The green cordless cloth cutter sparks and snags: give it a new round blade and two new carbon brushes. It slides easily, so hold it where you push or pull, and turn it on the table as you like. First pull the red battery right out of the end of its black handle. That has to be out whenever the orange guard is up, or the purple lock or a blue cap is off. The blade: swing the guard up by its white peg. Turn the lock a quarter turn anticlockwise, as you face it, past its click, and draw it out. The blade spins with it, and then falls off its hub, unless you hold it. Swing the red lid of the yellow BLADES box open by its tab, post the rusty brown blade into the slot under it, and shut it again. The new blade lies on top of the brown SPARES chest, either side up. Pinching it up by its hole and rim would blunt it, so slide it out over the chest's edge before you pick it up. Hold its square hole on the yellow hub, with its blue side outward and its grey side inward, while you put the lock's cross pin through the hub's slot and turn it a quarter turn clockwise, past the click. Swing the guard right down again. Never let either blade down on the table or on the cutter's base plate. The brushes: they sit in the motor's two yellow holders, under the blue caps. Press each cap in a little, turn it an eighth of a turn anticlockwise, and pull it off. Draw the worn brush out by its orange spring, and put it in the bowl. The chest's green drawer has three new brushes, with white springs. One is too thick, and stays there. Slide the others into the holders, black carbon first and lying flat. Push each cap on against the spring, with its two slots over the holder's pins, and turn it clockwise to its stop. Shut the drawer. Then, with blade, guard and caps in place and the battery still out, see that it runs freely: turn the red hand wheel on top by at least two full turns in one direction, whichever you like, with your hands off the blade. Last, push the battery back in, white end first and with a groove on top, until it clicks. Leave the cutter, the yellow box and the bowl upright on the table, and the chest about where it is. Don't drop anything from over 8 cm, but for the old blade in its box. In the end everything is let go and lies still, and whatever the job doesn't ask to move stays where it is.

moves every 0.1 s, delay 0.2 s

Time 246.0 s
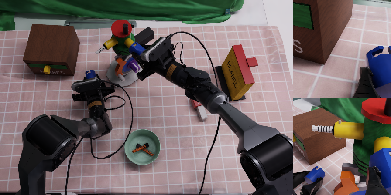C569 R498677359431533564568499574035 L455720357476534591597499526035

L497496498
L497497498
L498498499
hold
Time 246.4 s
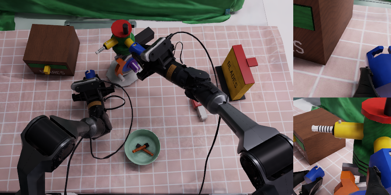C569 R498677359431533564568499574035 L455719357476534591597499526035

hold
hold
hold
L497490501501508500490
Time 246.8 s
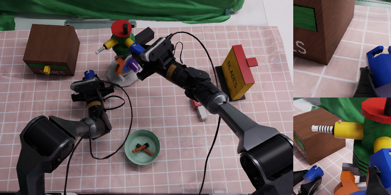C569 R498677359431533564568499574035 L454719357476534591597499526035

L495481502502516499490
L496476500502523498490
L501477498502526497490
L505478495501527497490
L508478494501527497490
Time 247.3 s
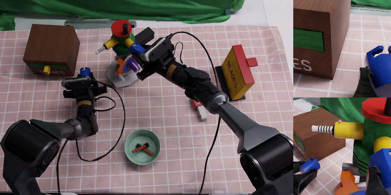C569 R498677359431533564568499574035 L451713357490533594599499511035

L508476493502526498490
L507475492502526498490
L506471490502526499490
L505469488502527500490
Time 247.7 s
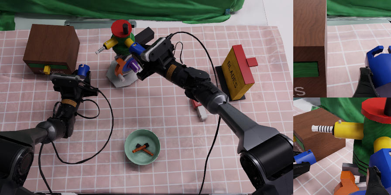C569 R498677359431533564568499574035 L451705355517530594598496483035

L506468485501527501490
L506466485500527501490
L509464487499526502490
L512463490498526502490
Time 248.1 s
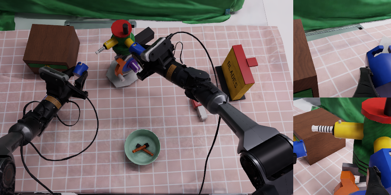C569 R498677359431533564568499574035 L451695351543528586590496456035

L516464494497526502490
L518466497495526502490
L519476502496519502490
L520489507495512501490
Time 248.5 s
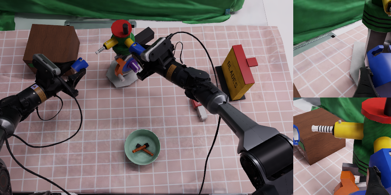C569 R498677359431533564568499574035 L454682349565530570574498432035

L518499511496505500490
L518501514497502499490
L517501515
L514501516
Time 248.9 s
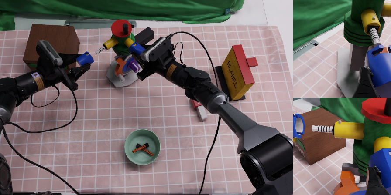C569 R498677359431533564568499574035 L460677350573533560564498423035

L513500515
L508500512
L507500511
L507500510
